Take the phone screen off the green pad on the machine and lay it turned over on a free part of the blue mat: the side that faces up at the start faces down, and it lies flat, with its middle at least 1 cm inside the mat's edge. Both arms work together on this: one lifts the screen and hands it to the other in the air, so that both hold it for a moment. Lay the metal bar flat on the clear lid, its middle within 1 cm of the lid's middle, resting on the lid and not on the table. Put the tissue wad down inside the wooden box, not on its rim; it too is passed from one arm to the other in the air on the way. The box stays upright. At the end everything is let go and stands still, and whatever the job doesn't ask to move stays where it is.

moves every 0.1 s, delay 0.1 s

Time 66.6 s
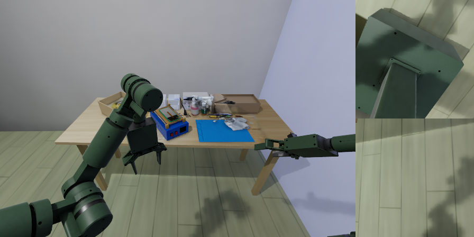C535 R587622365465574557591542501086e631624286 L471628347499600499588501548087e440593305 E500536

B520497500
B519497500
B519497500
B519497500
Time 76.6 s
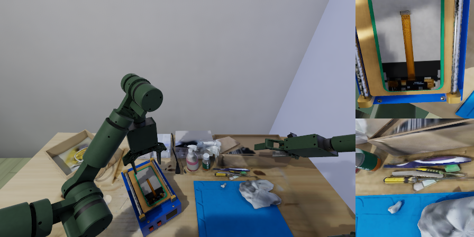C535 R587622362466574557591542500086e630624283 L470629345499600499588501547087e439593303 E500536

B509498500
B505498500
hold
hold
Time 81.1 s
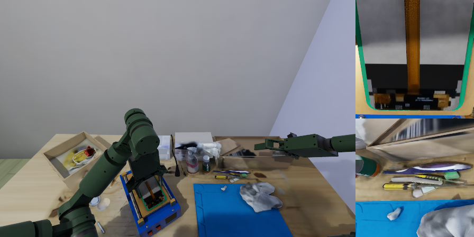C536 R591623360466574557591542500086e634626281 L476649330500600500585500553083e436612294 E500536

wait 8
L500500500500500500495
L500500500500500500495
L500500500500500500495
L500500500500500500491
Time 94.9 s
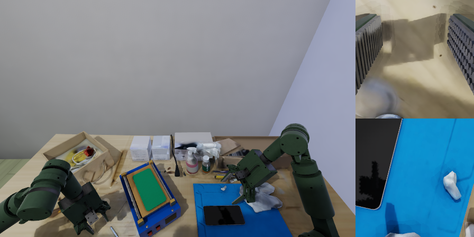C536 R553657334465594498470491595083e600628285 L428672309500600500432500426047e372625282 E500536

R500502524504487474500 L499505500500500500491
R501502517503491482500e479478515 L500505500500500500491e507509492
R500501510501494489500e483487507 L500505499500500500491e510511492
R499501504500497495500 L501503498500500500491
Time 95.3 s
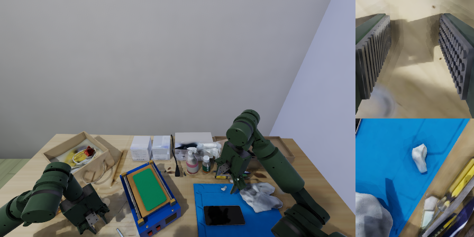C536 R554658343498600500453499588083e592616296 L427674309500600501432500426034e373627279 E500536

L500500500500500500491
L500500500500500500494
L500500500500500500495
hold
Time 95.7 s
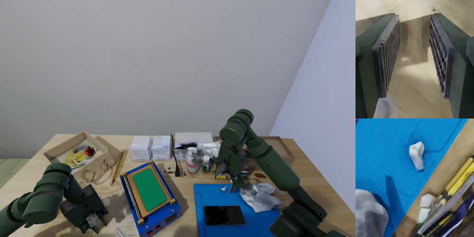C536 R553658344500600500452500587083e591614297 L428674308500600501432501426021e373628278 E500536

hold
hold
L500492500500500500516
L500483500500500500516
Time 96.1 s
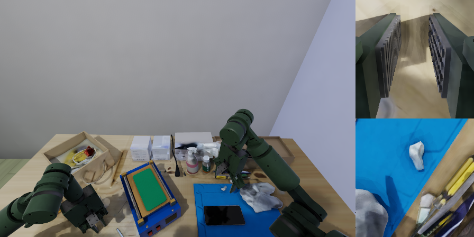C536 R553658344500600500452500587083e591614297 L428673308500600501432500426022e375628279 E500536

L517475495500500500513
L533470491
L546479488500499499500e557504516
L552490485e559505507
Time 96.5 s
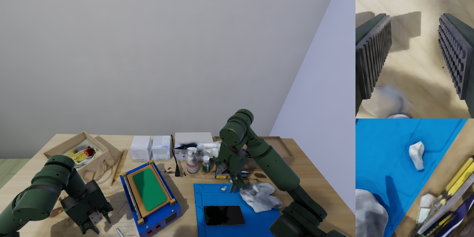C536 R553658344500600500452500588083e591614297 L437664305499600500433500426035e386627286 E500536

L541495487
L526497492
L512499497
L503499500
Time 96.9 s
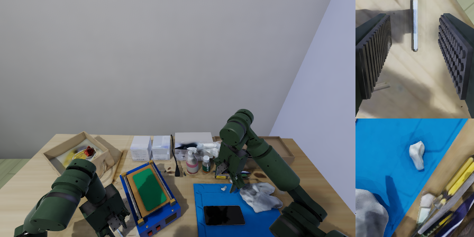C536 R553658344500600500452500588083e591614297 L451662301500600500433500426035e402628288 E500536

hold
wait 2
L497503501500499500495
L495505503499499500495
L493512504499499501495
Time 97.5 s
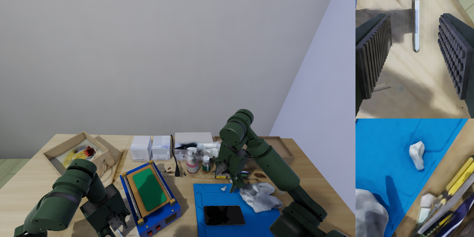C536 R553658344500600500452500588083e591614297 L451662301500600500434500425032e401629287 E500536

L493519505500499501491
L495519502500500500491e493511485
L498517500500500500494e500513483
L500513498
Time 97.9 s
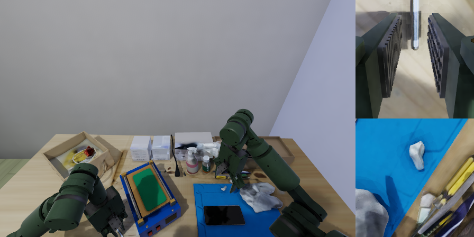C536 R553658344500600500452500588083e591614297 L449669303500600500434500425019e398631284 E500536

L499508499
L500506500
L500505500e509508488
L500505500e511510486
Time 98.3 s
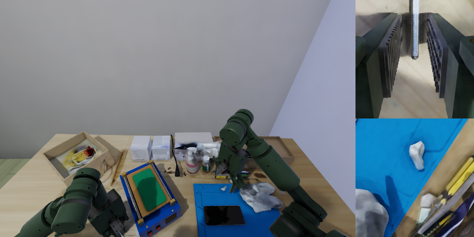C536 R553658344500600500452500588083e591614297 L449673303500600500434500425018e397633281 E500536

L501505498
L500503499
hold
hold
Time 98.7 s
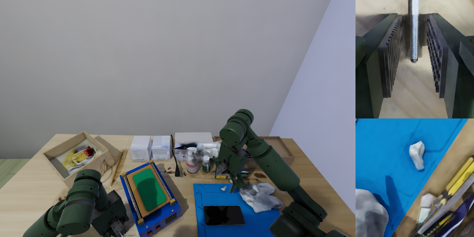C536 R553658344500600500452500588083e591614297 L449674303500600500435500424018e399635278 E500536

hold
hold
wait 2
R502503502500498500495 L500500500500500500495
R505507503500496500495 L500500500500500500495
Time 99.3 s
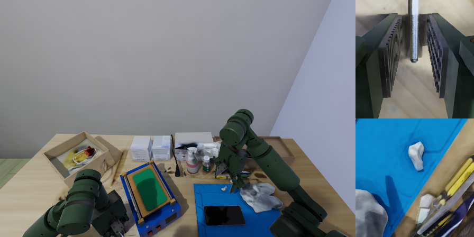C536 R554658344500600500451500587083e591615297 L449674303500600500434500424018e399635277 E500536

R509517505500493500495 L499500500500500500495
R511525507500491500492 L499500499500500500494e509505492
R508524504500495500492 L500500499500500500495e511506491
R504521501500499500492 L502500499500500500495
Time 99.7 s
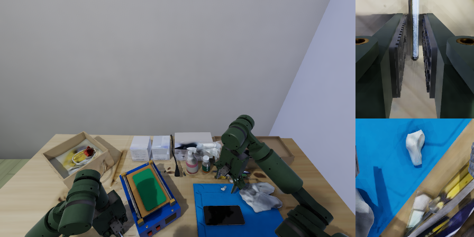C536 R557666346500600500443500582074e595617296 L449674303500600500435500424008e401636276 E500536

R502515500500500500492 L500500500500500500495
R501510500500500500492e496505495 L500500500500500500495
R500507500500500500492e495504496 L500500500500500500495e507503495
R499506499499500500492 L500500500500500500506e508504493
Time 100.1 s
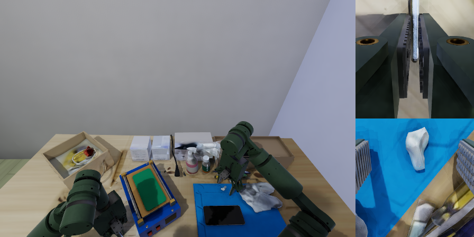C536 R558672347500600501443499582061e596620293 L449674303500600500435500424005e402637275 E500536

R500504500500499500492
R500501500500499500492
R500500500500500500492
R500500500500500500492
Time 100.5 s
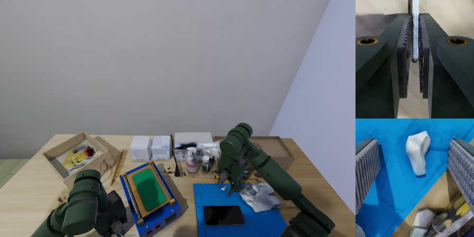C536 R557673347500600500442500582050e596620293 L449674303500600500435500424005e404638274 E500536

R500500500500500500492
R500500500500500500493
R500500500500500500495
hold
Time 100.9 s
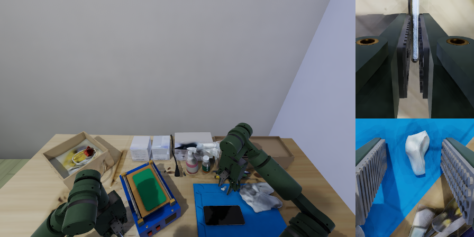C536 R557673347500600500442500582039e596620293 L449674303500600500435500424005e404638274 E500536

hold
hold
R500500500500500500495 L500493500
R500500500500500500495 L500486500
R500500500500500500493 L490480509
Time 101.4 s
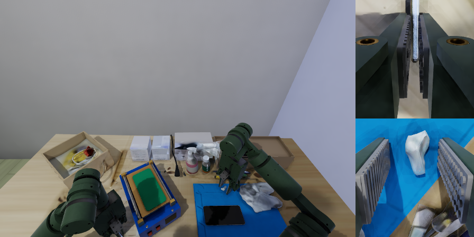C536 R557673347500600500442500582034e596620293 L449672303499600500434499424005e404637275 E500536

R500500500500500500493 L480476518
R500500500500500500493 L468485528
R500500500500500500493 L459496536
R500500500500500500493 L454499537
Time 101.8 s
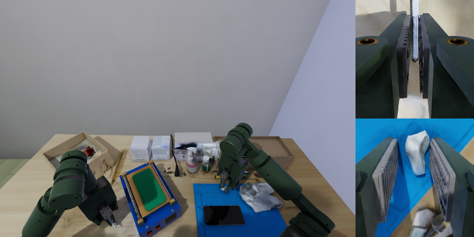C536 R557673347500600500442500582023e596620293 L438665312500600500434500425005e400633280 E500536

R500500500500500500495 L454499537e455483513
R500500500500500500493 L454500537e456481511
R500500500500500500493 L453499537
R500500500500500500495 L466506527
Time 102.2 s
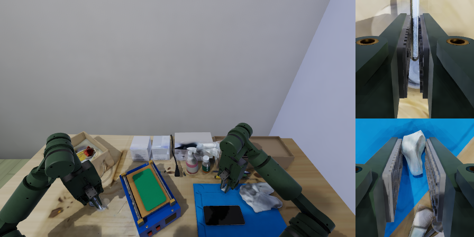C536 R557673347500600500442500582016e596620293 L419665328500600500434500425005e384627284 E500536

R500500500500500500494 L478513517
R500500500500500500495 L489513507
R500499500500500500495 L496510501
R500499500500500500506 L500508500
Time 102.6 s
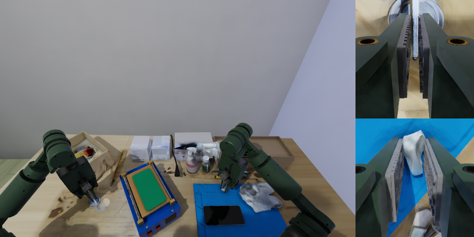C536 R557673347500600500442500582015e596620293 L411670334500600500435500424005e377625284 E500536

L500507500
L500504500
hold
hold
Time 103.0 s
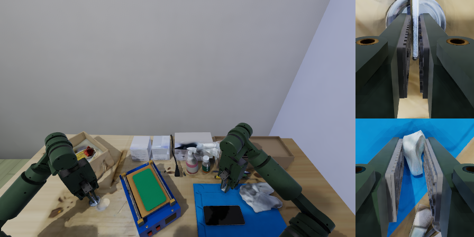C536 R557673347500600500442500582015e596620293 L411672334500600500435500424005e377626283 E500536

hold
R500495500 L500500500500501500540
R500490500 L500500500500501500540
R499479500 L500500500500500500539
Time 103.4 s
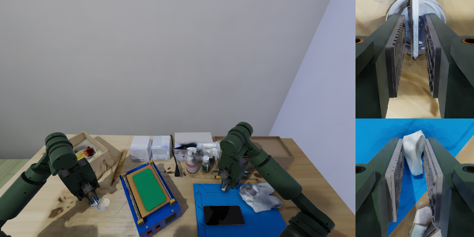C536 R558671346500600500442500582015e595620293 L411672334500600500434500425023e376626283 E500536

R499470500 L500500500500500500519
R497464499501497503500 L500492500500500500507
R495462498501494506500 L500484500
R494469498502489512500 L501466500
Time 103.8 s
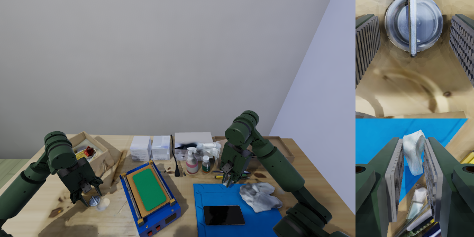C536 R557658346497600500440498580015e594616297 L410670334500600500434499425051e377625284 E500536

R493475497504486516500e507506497 L502451499
R491473496504485516500e502505497 L507445499500493491500
R485470495503485517500 L510443498499486482500
R479474497504485517500 L522445500499486482500e510481519
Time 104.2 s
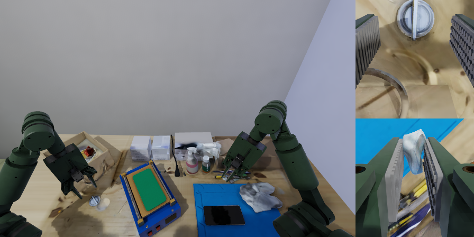C536 R553646344474596502427479565015e596617297 L412650332509600499440504420051e382619292 E500536

R475479499505485517500 L533448503499488485500e511477522
R470485501507487516500 L539464506496489483500
R467489503509489516500 L545479509493488478500
R461490503509489515500 L552485511491489479500e514501501
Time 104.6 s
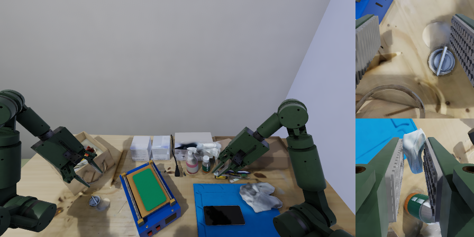C536 R540637344450586502424454545015e597618296 L427632334536593498459514410051e389613298 E500536

R455490503509489515500 L559485513492490481500e516502501
R453490503509489515500e482509487 L559486512493490482500
R453490503509490514500e481508488 L560486512492490482500
R452489503509490515500 L560486512492491482500
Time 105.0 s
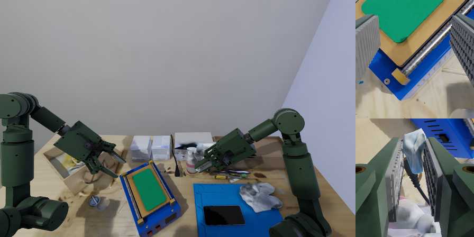C536 R521632346431572504431432525015e592622291 L452625340562578496479512403051e398615298 E500536

R454490503509489515500 L560486512492491482500
R459492503508491513500 L557487512492491483500
R465493502507492511500 L554487511493491483500
R475495501505494508500 L540491507495494488500
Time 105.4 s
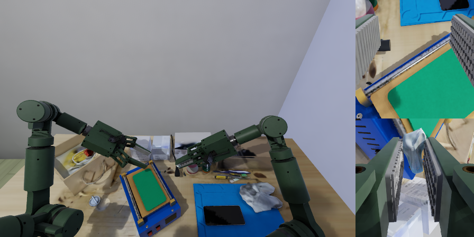C536 R502628347417555501445417505015e587624288 L478619346581558498495505400051e410619295 E500536

R484496501503497505500 L526495504496496492500
R492498500 L513497502498498496500
L503500500
hold
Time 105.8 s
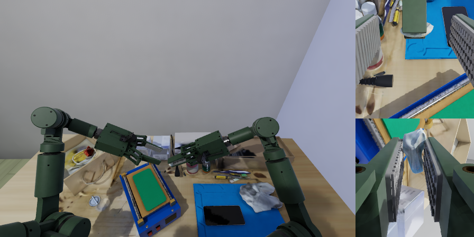C536 R496626348413550500450413500015e585624287 L487617347587550500500500400051e417622291 E500536

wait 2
L502503500
L505506499
L510513498
L515518499
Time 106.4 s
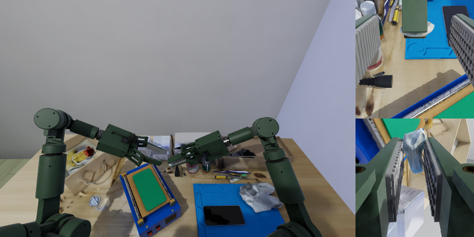C536 R496627348413550500450413500015e585624287 L489619347587550500500501400051e417623290 E500536

L518517499
L520515498
L515511498
L510506499
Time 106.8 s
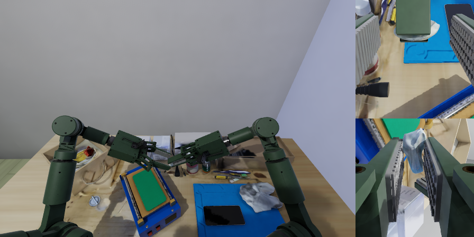C536 R496627348413550500450413500015e585624287 L496626347587550501500501400051e420625286 E500536

L505503500
hold
hold
hold
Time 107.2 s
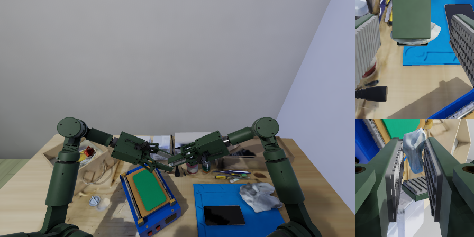C536 R496627348413550500450413500015e585624287 L498627347587550500500500400051e421626286 E500536

L500500500499499500495
L500500500499499500495
L500499500500500500495
L500499500500500500493
L500500500500500500493
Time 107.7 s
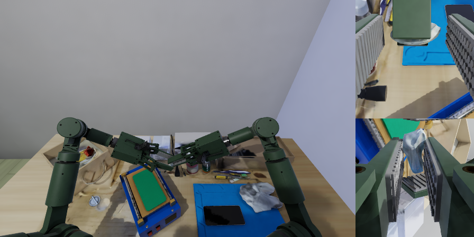C536 R496627348413550500450413500015e585624287 L498627347587550501501500400044e422626286 E500536

L500500500500500500493
L500500500500500500493
L500500500500500500495
L500500500500500500493
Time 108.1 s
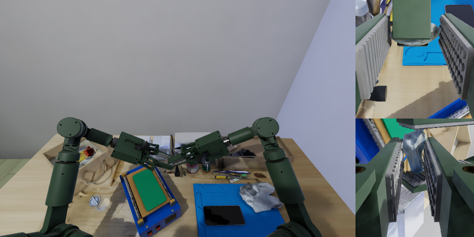C536 R496627348413550500450413500015e585624287 L498627347587550501501500400034e422626286 E500536

L500500500500500500493
L500500500500500500495
L500500500500500500493
L500500500500500500495
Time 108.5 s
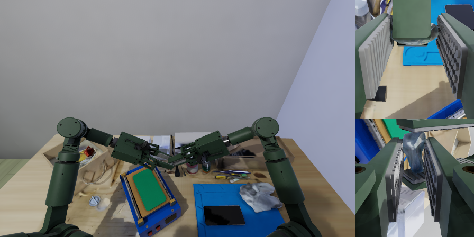C536 R496627348413550500450413500015e585624287 L498627347587550501501500400031e422626286 E500536

L500500500500500500495
L500500500500500500506
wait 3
R500500500500500500521
R500500500500500500521
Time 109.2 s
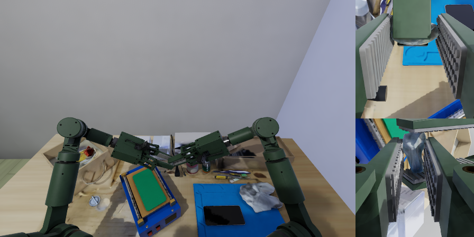C536 R496627348413550500450413500016e585624287 L498627347587550501501500400031e422626286 E500536

R500500500500500500517
R500500500500500500505
hold
hold
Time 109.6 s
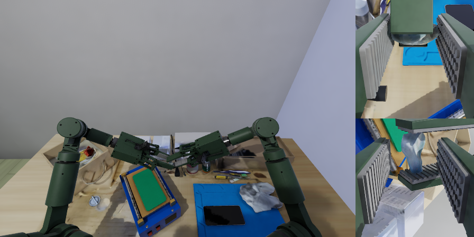C536 R496627348413550500450413500034e586624287 L498627347587550501501500400031e421626286 E500536

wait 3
R508496500
R516491500
R528484501 L493496500
R537478501 L487492500
R530482502 L472489502
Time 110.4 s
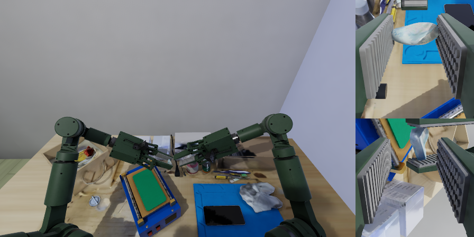C536 R505622347413550499450413500034e589623289 L496626347587550500501500400031e420625287 E500536

R520488502 L458487504
R510494501 L454493509501499509500
R503498501 L454500511502499518500
L449502512502499519500
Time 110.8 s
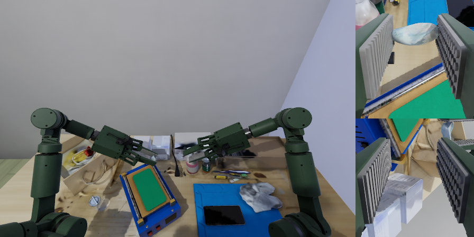C536 R512617348413550500450413500034e593622292 L479623349581558501501501400031e412621292 E500536

L443502514502498518500
L441502515502498518500
L441502514502499518500
L441502514502499518500
